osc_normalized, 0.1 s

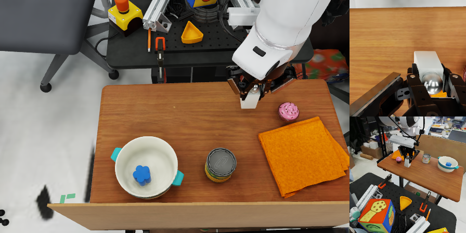R 497 108 70, -2 -1 -100, -3 100 0, 31. Camera 853 -56 645, -46 -2 -89, -2 100 -2

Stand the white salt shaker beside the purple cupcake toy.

[-0.002, 0.007, -0.015, -0.001, 0.000, -0.007, 0.99]
